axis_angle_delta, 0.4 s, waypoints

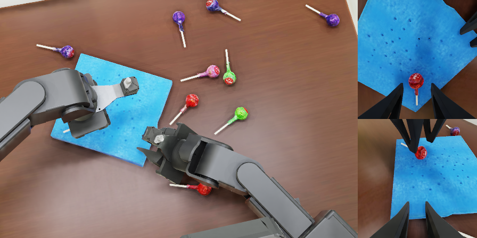R 317 61 30, 49 67 -56, 81 -58 1, 23. L 386 144 62, 1 -11 -99, -99 -13 0, 40. Camera 107 43 1055, 23 -5 -97, -22 -98 0

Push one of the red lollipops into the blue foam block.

right position: 0.0 0.0 0.0; gripper: 2.4
left position: 0.2 0.5 -2.5; rotation: 0.61 -0.02 -0.79 2.5; gripper: 4.1
